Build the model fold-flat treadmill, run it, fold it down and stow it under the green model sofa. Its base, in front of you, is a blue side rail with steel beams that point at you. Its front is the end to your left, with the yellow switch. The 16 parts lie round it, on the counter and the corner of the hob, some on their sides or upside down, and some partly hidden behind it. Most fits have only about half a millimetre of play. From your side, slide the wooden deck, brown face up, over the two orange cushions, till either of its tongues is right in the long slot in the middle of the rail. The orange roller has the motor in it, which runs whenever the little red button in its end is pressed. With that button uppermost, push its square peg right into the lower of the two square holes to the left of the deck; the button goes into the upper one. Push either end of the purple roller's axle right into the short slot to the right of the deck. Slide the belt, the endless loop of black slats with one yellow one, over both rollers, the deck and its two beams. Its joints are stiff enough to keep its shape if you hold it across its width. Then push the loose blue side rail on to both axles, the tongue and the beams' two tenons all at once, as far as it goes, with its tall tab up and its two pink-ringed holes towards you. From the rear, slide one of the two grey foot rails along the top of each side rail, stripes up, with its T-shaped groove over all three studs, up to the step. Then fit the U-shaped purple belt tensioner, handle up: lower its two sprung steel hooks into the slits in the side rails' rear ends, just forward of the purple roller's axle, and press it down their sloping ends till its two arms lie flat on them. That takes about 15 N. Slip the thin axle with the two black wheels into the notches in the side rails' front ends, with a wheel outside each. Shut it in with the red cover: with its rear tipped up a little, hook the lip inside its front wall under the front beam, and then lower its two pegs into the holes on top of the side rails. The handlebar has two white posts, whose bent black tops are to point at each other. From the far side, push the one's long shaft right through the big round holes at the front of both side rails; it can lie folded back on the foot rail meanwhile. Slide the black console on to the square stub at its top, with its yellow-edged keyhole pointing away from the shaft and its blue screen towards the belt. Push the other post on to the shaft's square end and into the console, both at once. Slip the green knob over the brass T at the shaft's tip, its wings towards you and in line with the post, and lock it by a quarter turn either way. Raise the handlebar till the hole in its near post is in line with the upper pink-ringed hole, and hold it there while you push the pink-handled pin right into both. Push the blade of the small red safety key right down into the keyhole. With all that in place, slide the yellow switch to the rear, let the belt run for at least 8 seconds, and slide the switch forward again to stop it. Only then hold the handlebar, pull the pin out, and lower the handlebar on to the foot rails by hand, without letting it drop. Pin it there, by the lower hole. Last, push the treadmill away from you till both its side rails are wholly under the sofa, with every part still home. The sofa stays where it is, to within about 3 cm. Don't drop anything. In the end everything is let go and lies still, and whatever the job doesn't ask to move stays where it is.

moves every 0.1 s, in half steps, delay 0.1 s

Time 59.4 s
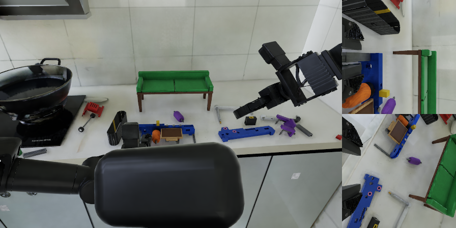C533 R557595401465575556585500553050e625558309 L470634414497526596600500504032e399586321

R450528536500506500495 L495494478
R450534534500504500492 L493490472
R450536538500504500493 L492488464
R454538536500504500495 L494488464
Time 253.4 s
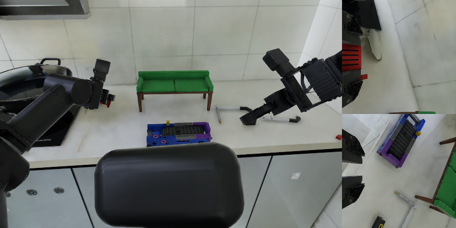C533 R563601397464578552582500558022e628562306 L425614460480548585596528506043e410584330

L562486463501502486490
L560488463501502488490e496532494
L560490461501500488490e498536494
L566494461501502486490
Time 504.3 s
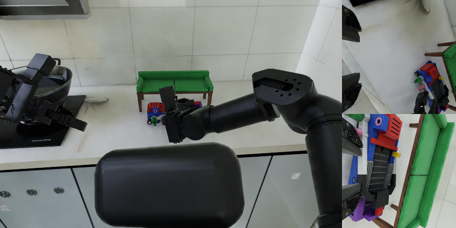C533 R508628447506542590597476505051e567560348 L427599386527577558591501458055e378563286

R501498564
R501498562
R503498560e476536507
R504498540e488534505
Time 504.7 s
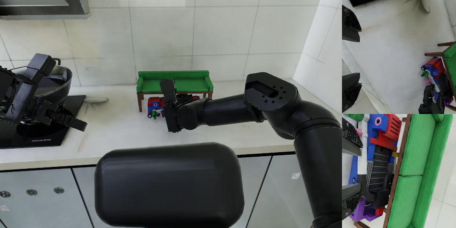C533 R507628460506542591597475505051e563565349 L427599386527577558591501458055e378563286

R504500532
R499500530
R501500530
R503500524
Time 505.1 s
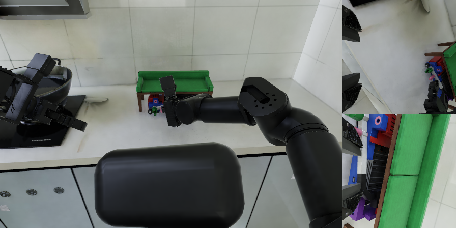C533 R507628466506542591597476505051e559570350 L427599386527577558591501458055e378563286

R503500516e496520502
R503500512e498522502
R503502512
R503502514
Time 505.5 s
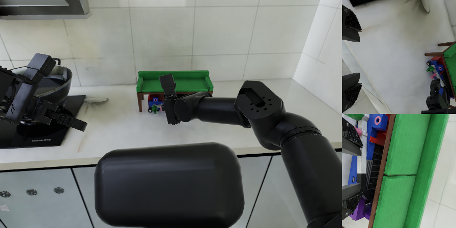C533 R507628469506542591597476505051e557573350 L427599386527577558591501458055e378563286

R501500514
R501500512
R502500510
R502502506
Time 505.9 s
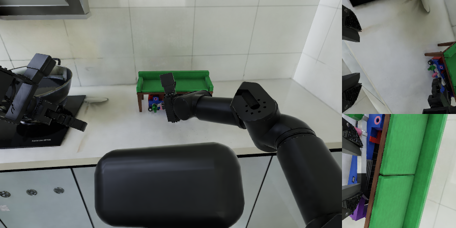C533 R507627471506542591597476505051e555574350 L427599386527577558591501458055e378563286

R504502502e502510500
Re506510500
hold
hold
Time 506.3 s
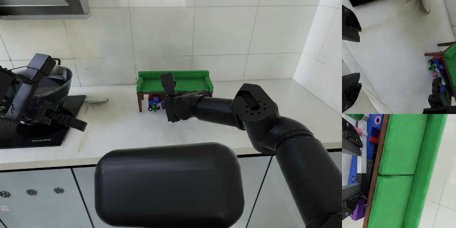C533 R507628471506542591597476505051e556575350 L427599386527577558591501458055e378563286

hold
hold
R503500470
R503498440
R492498426
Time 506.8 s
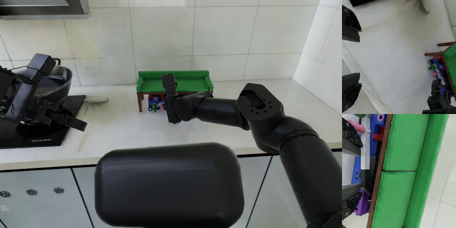C533 R511628466509542591597475502051e561574350 L427599386527577558591501458055e378563286

R488490423
R496482426e564496493
R501474430e561500491
R497478428498498504532
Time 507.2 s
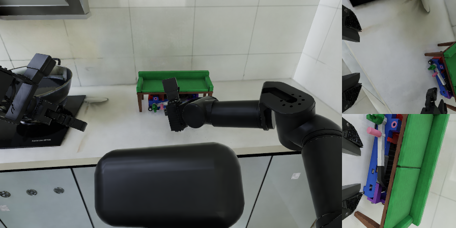C533 R512624453508541591597476502051e574571349 L427599386527577558591501458055e378563286

R499476430500498502532
R501470438500496502525
R498480458500496502511
R500484466
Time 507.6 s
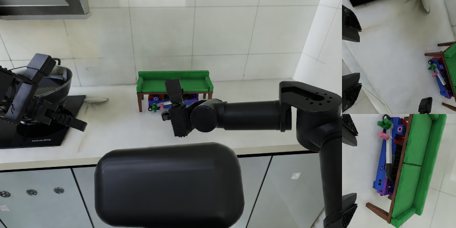C533 R513620441507542591597476503083e582569347 L427599386527577558591501458055e378563286

R500486466
R500484468
R497488472
R499490478
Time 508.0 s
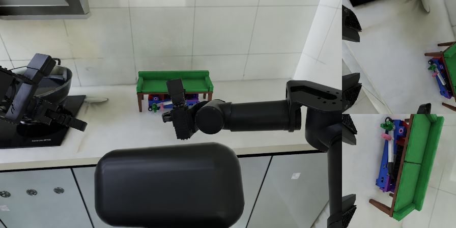C533 R514617436507542591597476503083e586568345 L427599386527577558591501458055e378563286

R499492482
R497492484
R497494486
R499492486
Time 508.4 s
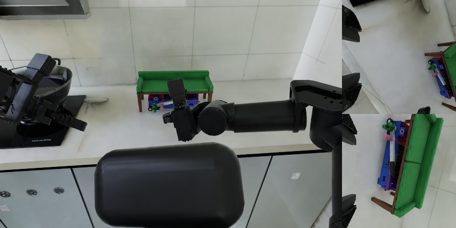C533 R515616433507542591597476504083e588567345 L427599386527577558591501458055e378563286

R499492486
R497494488
R496496494
R496498498e496490500
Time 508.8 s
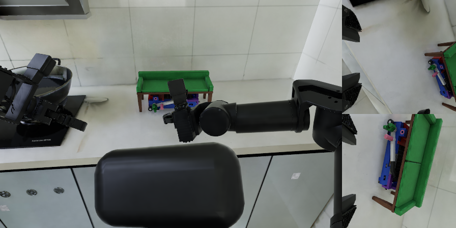C533 R515615431507542591597476503083e589566344 L427599386527577558591501458055e378563286

R496498498
R494500496
R494504496
R496502496
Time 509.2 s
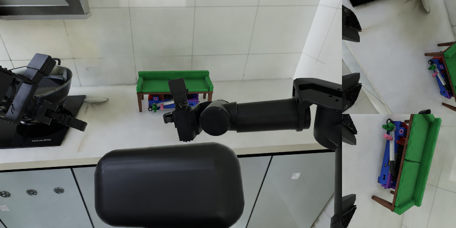C533 R515615431507541591597477503083e589565344 L427599386527577558591501458055e378563286

R496502498
R496502498
R496502498
R496502498
R496502498
R496502498
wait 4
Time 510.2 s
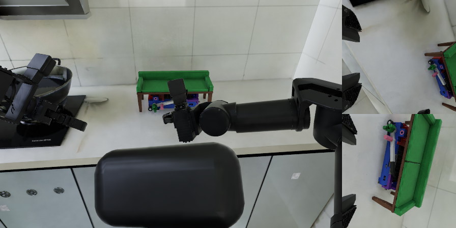C533 R515615431507542591597477504083e588565344 L427599386527577558591501458055e378563286

hold
hold
hold
hold
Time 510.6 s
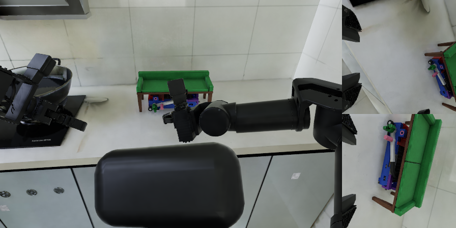C533 R515615431506542591597477504083e588565344 L427599386527577558591501458055e378563286

hold
hold
hold
hold
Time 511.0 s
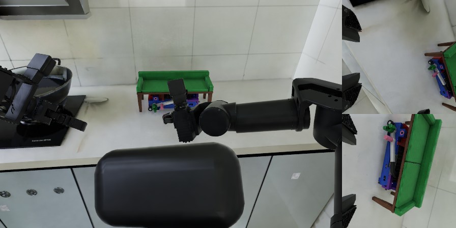C533 R515615431506542591597477504083e588565344 L427599386527577558591501458055e378563286

done
